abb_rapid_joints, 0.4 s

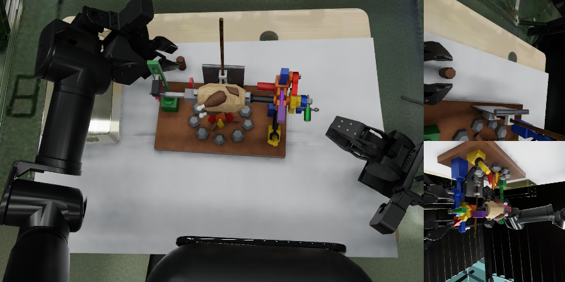R joints -100 -82 148 -118 33 -12 -45, 358 -181 155, 51 86 4, 0 -4 100, 24. L joints -37 22 -22 -68 -16 20 -83, 572 153 51, 12 -70 -71, -99 -16 -1, 35. Camera 137 8 821, 29 6 -96, 1 -100 -6
T_ROB_R: MoveAbsJ [-100.1,-81.5,147.9,-117.7,33.3,-12.3,-45.0], vmax, fine, tool0;
T_ROB_R: g_MoveTo 24.1;
T_ROB_L: MoveAbsJ [-37.2,21.8,-21.6,-68.1,-15.8,20.3,-83.1], vmax, fine, tool0;
T_ROB_L: g_MoveTo 34.8;

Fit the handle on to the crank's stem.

T_ROB_R: g_MoveTo 24.8;
T_ROB_L: MoveAbsJ [-37.4,19.6,-22.7,-64.8,-16.4,18.5,-80.7], vmax, fine, tool0;
T_ROB_L: g_MoveTo 36.1;
